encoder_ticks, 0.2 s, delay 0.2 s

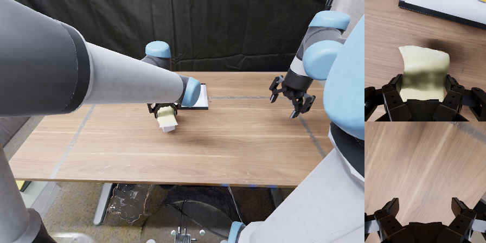R joints -204 -85 110 -115 -90 39, 505 -330 174, 0 0 -100, -89 -46 0, 85. L joints -208 -69 106 -127 -90 -41, 565 107 78, 0 0 -100, 23 -97 0, 68. Camera 27 18 616, 68 2 -73, 2 -100 -1
-276,1083,3300,737,1024,2488,85,-314,1268,3252,599,1022,1584,68

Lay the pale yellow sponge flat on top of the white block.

-276,1083,3300,737,1024,2488,85,-315,1277,3261,582,1023,1582,85
